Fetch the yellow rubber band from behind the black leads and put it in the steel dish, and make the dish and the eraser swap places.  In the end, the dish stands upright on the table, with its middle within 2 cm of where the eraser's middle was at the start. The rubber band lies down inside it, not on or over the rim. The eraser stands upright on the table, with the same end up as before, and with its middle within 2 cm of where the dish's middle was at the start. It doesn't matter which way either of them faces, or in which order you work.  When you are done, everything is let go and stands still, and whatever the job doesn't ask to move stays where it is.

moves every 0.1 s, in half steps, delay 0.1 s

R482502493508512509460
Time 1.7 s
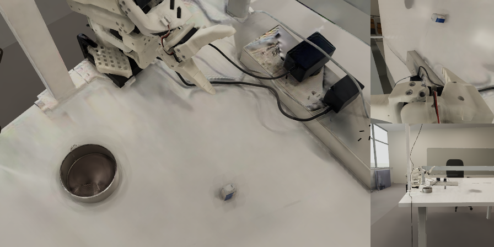C563 R508609320564558450449581529114

R463504485515524516460
R455504482517528520460
R458502485515524521460
R459502484515524519460
R459502484517526517468
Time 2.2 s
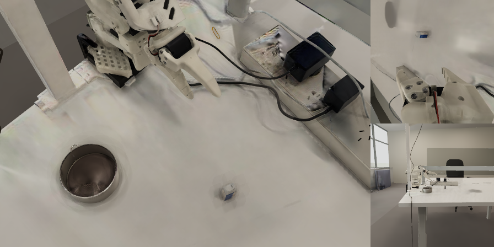C563 R499610317545573448446568550052

R458504485518526519484
R459504484517524517494
R459504484518526516500
R458504485520526514500
R458506485521524513500
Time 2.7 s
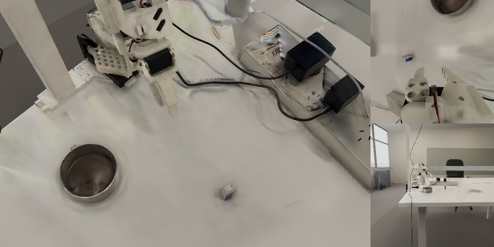C563 R489611313521587455452549572028

R458506485522524512500
R456506487524524510500
R455506485524524507500
R455508485523526506500
R455508485524524505500
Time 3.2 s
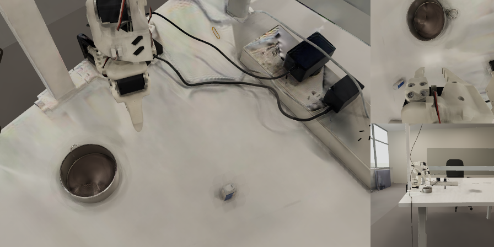C563 R478613310504596472467527590028

R454508487524524502500
R454508487524524499500
R472506491514514500500
R477504491511512497500
R472506491514514497500
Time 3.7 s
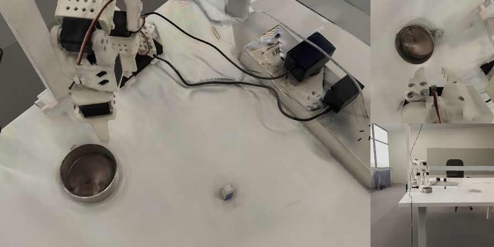C563 R468616307500600491484509598028

R472506491514514497500
R482504496509508497500
R489508497
R493512498501502499500
R494516500
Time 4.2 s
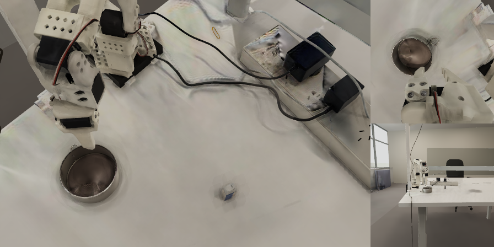C563 R464617306501600500492500600028

R494516497500502500500
R494516500
R496506496
R500498494
R499498496
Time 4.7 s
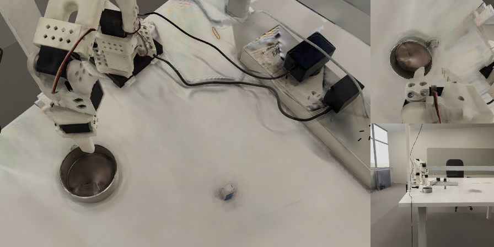C563 R463619306502600501494499600028

R499500496
hold
hold
R494516497
R492530497
R490530498
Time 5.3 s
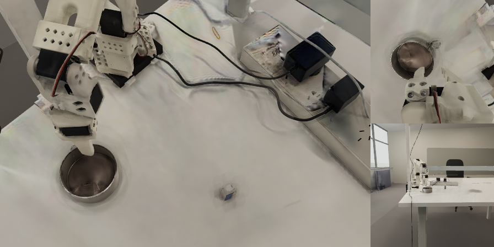C563 R463621305501600501494499600028

R493522501
R496514493
R500510489
R502508484496500501500
R500506483493500501500
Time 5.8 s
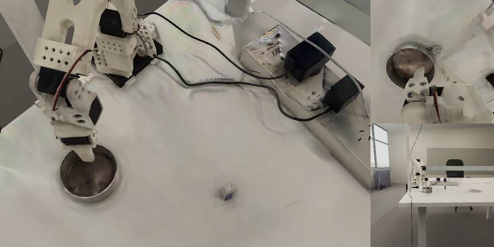C563 R462626305502600503494497600028

R502506484
R500504492
R499500499500500500500
hold
hold
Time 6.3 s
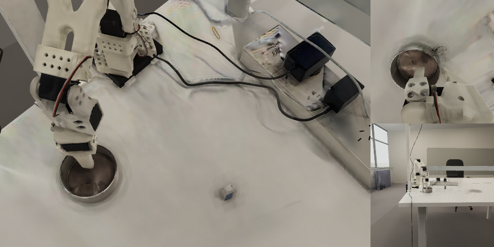C563 R462627303501600501494499600028

hold
hold
R499500499499500501472
R499500499499500501472
R500500500500500500483
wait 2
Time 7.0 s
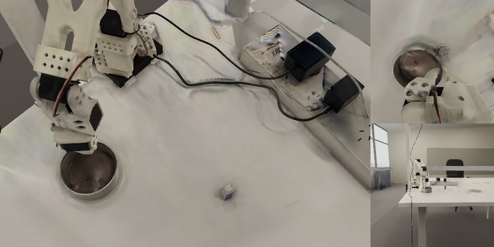C563 R462627303501600501494499600003

hold
R499476499497500500498
R500450497
R499464496
R497488494496500501498
hold
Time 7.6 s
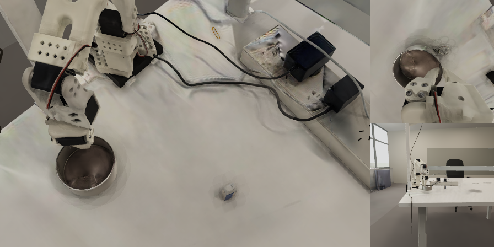C563 R462622303502600502494498600003

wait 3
R531500503499488501498
R561500505499476501498
R547498505499480501498
R545496503496480501498
R561496505496474501498
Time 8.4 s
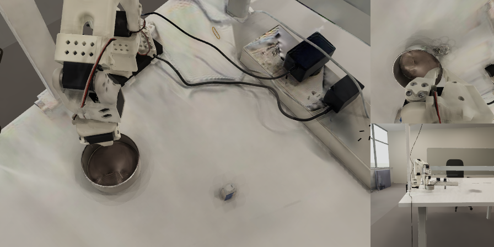C563 R470622304501600503481497598003

R544498502497480500498
R537502503499484501498
R548506506499480501498
R547508508501480501498
R531514506501486501498
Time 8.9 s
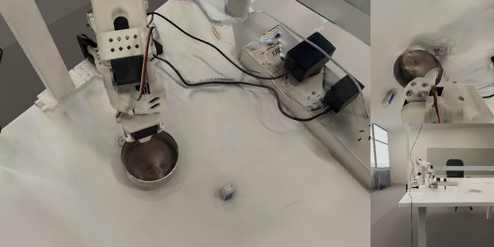C563 R483622306500600502463498593003

R525518503500490500498
R521518502500492500498
R517516503500494500498
R514512503500494500498
R513512504500494500498
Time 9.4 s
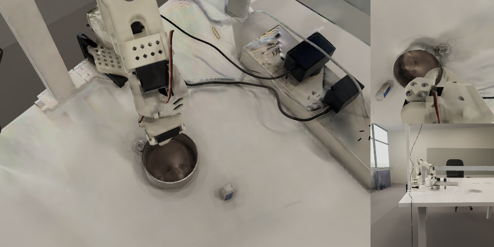C563 R488625306499600502455498589003

R513512502500496500498
R511510503500496500498
R506504500
R500500497500498500498
hold
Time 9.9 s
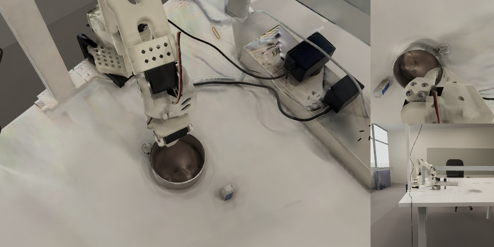C563 R490626306500600500453500588003

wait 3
R497500506501500501529
R493498513503500500529
R497472506499500499523
R501450499496500499506
R511446489493500496500
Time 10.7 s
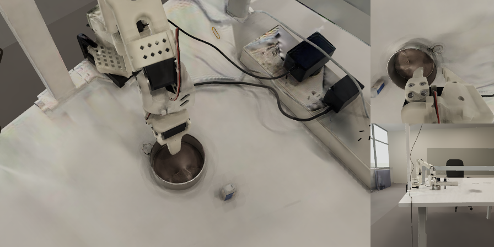C563 R489624308498600503453496588030

R516454487494500497500
R533470476
R549482464
R554494458499500499500
R554496455494500497500
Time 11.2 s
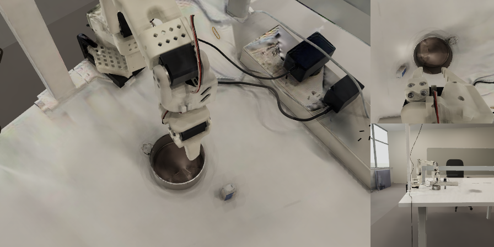C563 R497616301500600498453502588031

R546498464
R537502472
R533504476
R529504481
R523502483
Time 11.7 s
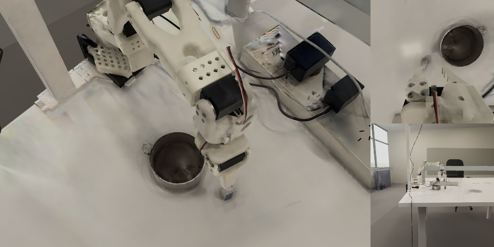C563 R507617293502600497452504588031

R517500489
R511504494
R509510497501500501500
R507512499
R506510500503500503500
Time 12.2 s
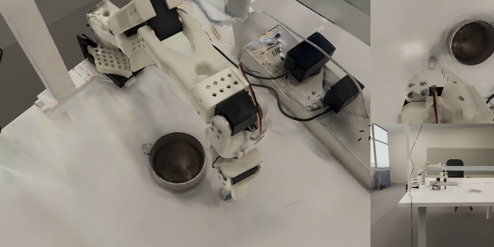C563 R510619290501600497453503588031

R504506499
R501500499
R497496497499500499500
R499496499
R501496499
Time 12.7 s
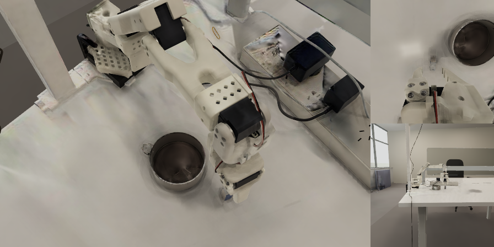C563 R510620289501600498453502588031

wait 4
R501510501501496501500
R504522504503494503500
R503526506503494503500
R504524504503492503500
R506520506503492503500
R506516500
R507510493
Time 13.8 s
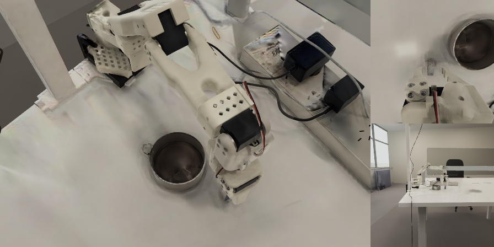C563 R511625290498600501450498587031

R507512493
R504504493499502499500
R499500496
hold
hold
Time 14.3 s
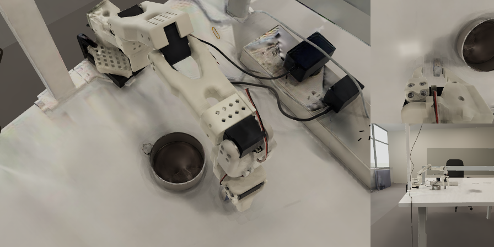C563 R512626288500600499450501586031

hold
hold
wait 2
R501500499499502499476
R503500494496502499476
R501498496497500497484
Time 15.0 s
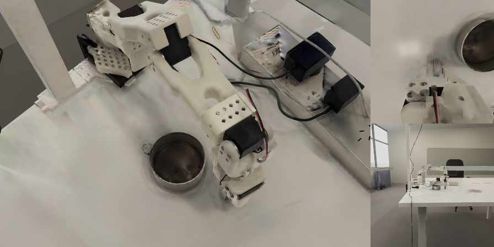C563 R512626288500600499450500586017

hold
R500478500494500497500
R500460503494500497500
R501472499494500497490
R504486493493500496490
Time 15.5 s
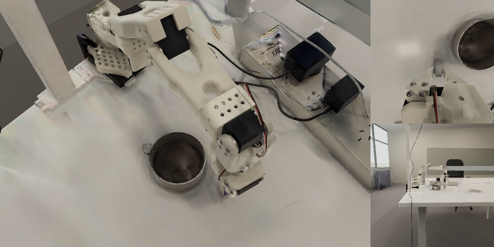C563 R511624289500600499450500586011

R504494496
R503494497
R501494496
R504494496
R504494496
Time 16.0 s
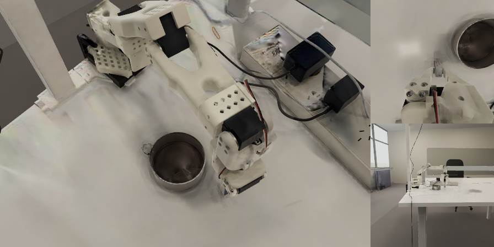C563 R511623289500600499450501586011

R501494496497500497504
R501496496
R503496497497500497490
R503494497
R503494497497500497504
R503496497
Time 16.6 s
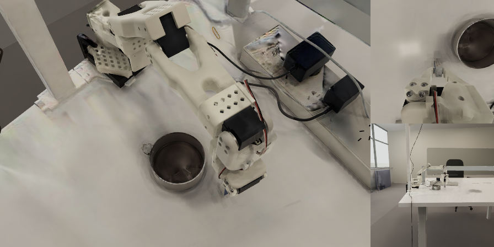C563 R511623289500600499450501586011

R503496497497500497490
R503494494
R501494496497500497504
R503496497
R503496497497500497490
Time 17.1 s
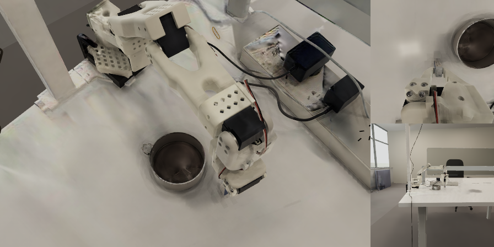C563 R512623289500600499450501586011

R503494497
R500496497499500499504
R501494496
R503496497497500497490
R503496497
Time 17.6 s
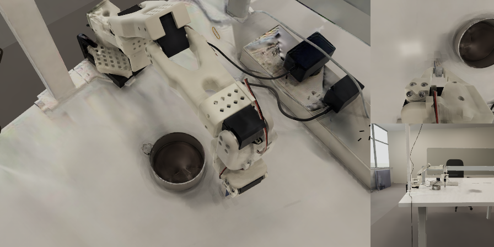C563 R512622289501600498450503586011

R501498499499500499504
R501496499
R501496499499500499490
R503496497
R503496497497500497504
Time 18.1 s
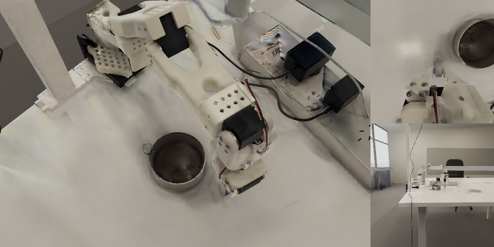C563 R512622289501600498450502586011

R500496497
R500498500499500499490
R503496497
R504494496497500497504
R501494496
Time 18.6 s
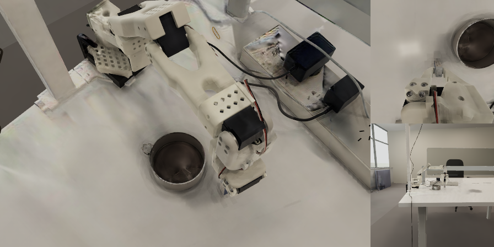C563 R512623289500600498450502586011

R501496496497500497490
R503496497
R475496486499504499504
R448492472496508499500
R434490467496512499490
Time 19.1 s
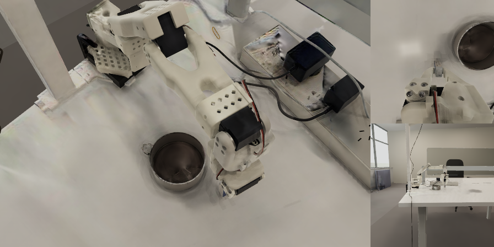C563 R509622288501600498451502587011

R435488471494512497490
R434492475494510497504
R438492479496510499500
R435494496497512500490
R432496510497512500490
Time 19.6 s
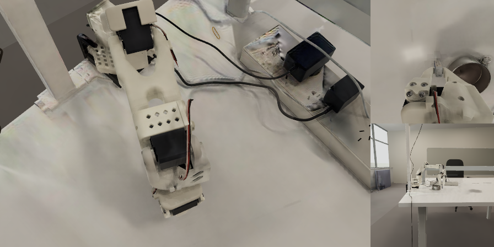C563 R492621282501600497459503591011

R435498516500512500504
R437500522500512500500
R437498527500512500490
R439500529500510500490
R443502525497510500504
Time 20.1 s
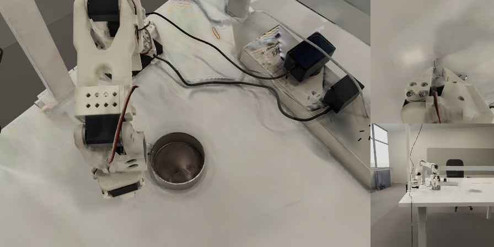C563 R476621288501600500469500595011

R450506523500510500500
R457506519500508500500
R464504515497506500490
R479500507
R489506503497502500504
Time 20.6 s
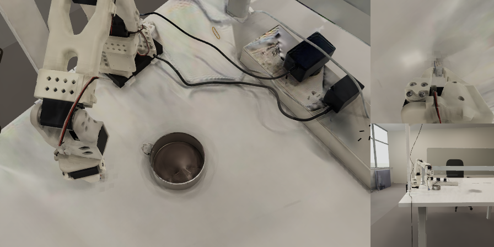C563 R465623294501600502475498597011

R490512501497502500500
R490514504500502500490
R494508503
R496508499497500500504
R497514500
